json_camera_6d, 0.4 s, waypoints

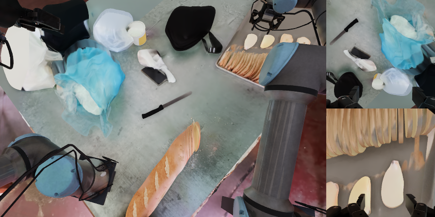R 507 -408 969, 12 38 92, -89 -38 27, 72. L -315 -220 514, 19 -8 98, -97 -14 18, 88. Camera 892, -11 -38 -92
{"right": {"position": [0.507, -0.408, 0.969], "rotation": [-0.449, 0.843, -0.296, -0.886, -0.376, 0.272], "gripper": 0.072}, "left": {"position": [-0.315, -0.220, 0.514], "rotation": [-0.127, 0.987, 0.102, -0.973, -0.144, 0.180], "gripper": 0.088}}

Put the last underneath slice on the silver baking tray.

{"right": {"position": [0.536, -0.375, 0.887], "rotation": [-0.448, 0.843, -0.297, -0.886, -0.375, 0.272], "gripper": 0.072}, "left": {"position": [-0.315, -0.220, 0.514], "rotation": [-0.127, 0.987, 0.102, -0.973, -0.144, 0.180], "gripper": 0.088}}
